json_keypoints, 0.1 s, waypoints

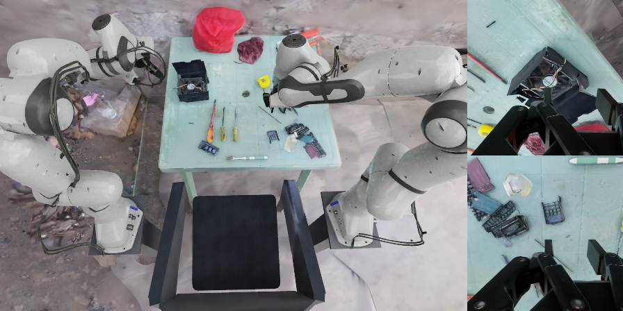R 358 -185 222, 0 0 -100, 2 100 0, 45. L 551 320 232, 24 -24 -94, 70 72 -1, 55. Camera -287 9 1135, 44 -1 -90, -2 -100 0
{"right": {"points": [358.0, -184.9, 341.5, 357.0, -217.5, 221.6, 358.4, -152.7, 221.4]}, "left": {"points": [522.2, 349.3, 344.7, 577.3, 346.9, 231.7, 524.9, 293.2, 232.2]}}

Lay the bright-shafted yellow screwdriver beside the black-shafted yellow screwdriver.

{"done": true}
